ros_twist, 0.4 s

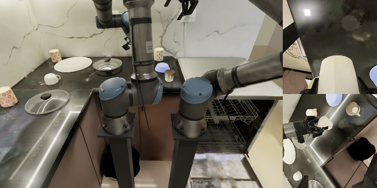R 251 -76 457, 33 42 -85, -59 -61 -53, 87. L 487 43 129, -26 -52 -81, 96 -5 -27, 62. Camera -560 5 579, 82 7 -57, 7 -100 -3

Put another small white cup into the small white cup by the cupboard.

right_twist: {linear: {x: 0.000, y: 0.000, z: 0.000}, angular: {x: 0.00, y: 0.00, z: 0.00}}
right_gripper: {position: 0.088}
left_twist: {linear: {x: -0.059, y: -0.188, z: -0.001}, angular: {x: -0.37, y: -0.30, z: -0.38}}
left_gripper: {position: 0.022}
